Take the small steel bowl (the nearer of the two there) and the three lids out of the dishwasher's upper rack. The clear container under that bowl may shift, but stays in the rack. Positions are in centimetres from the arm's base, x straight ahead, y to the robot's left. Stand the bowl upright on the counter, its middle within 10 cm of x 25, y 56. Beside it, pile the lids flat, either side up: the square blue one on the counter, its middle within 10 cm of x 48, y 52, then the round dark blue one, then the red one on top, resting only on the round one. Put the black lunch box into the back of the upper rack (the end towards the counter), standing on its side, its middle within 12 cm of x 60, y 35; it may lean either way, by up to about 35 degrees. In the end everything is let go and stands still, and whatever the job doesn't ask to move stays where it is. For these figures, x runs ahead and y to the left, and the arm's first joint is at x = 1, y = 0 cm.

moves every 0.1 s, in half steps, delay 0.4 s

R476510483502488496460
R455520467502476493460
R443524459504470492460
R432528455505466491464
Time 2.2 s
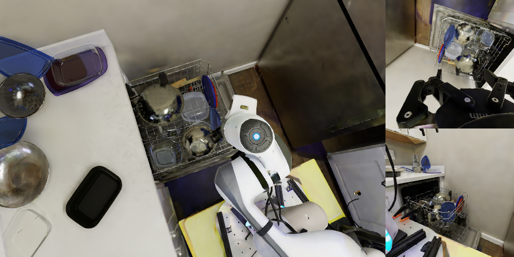C578 R528719299494596527417510445088e597658180

R429530454507464489473
R435528458507464489482
R435530458507464489492
R433530459507462489500
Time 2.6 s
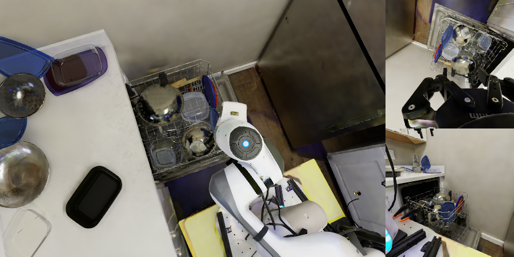C578 R521723293494596527425513436058e598658181

R438528462505464491500
R434528461507462489500
R432528460507462489500
R436526462507464489500
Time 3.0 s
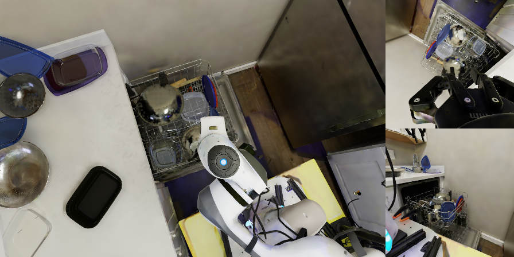C578 R510727285494596528438518424041e599658182

R433528462507462489500
R430528462506460488500
R432526465507462489500
R428526463507462489500
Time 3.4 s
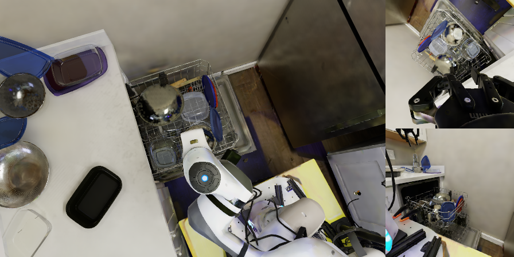C578 R500732278494596528453523415041e598656185

R424524461507462489500
R427520464506464488500
R423520462506462488500
R418520463506462488500
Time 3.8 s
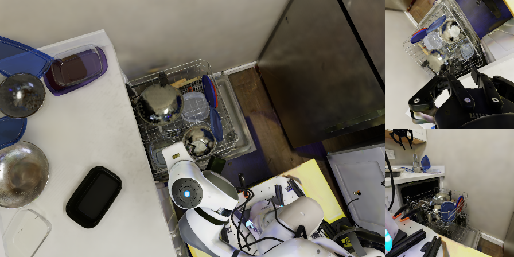C578 R491737270494595530471527408041e596655189

R421520466506464488500
R418522463506462488500
R416522460504460489500
R418520463505462491500
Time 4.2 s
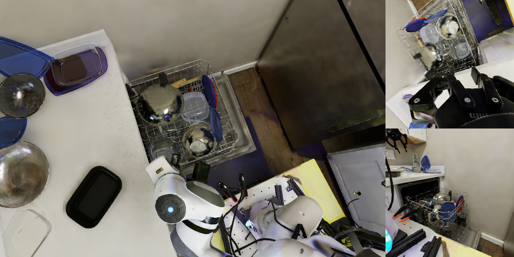C578 R482741263494595531489530405041e591653193

R416522460504462489500
R415522459504462489500
R417520462504464489500
R413522460504462489500
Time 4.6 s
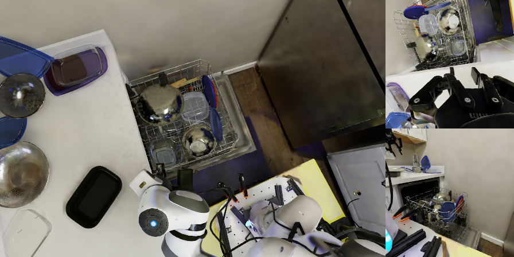C578 R471746256493594532508533406041e585651198

R412524458504462489500
R415522459502464490500
R412524458502462490500
R409524455502462490500
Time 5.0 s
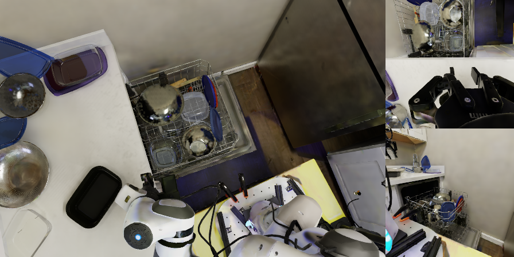C578 R462750249493594533526534410041e577650203

R415522459502464490500
R412524456502464490500
R409526455503462487500
R413524457503464487500
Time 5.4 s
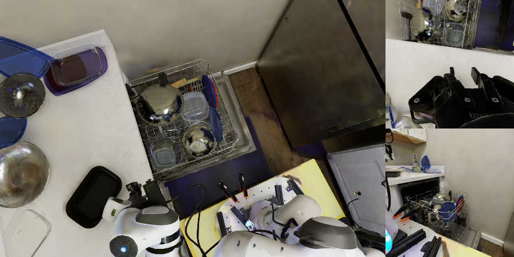C578 R452754242492594534544534417041e568651209

R413528457503466487500
R413530460504466486500
R416530463504468486500
R432522473503476487500
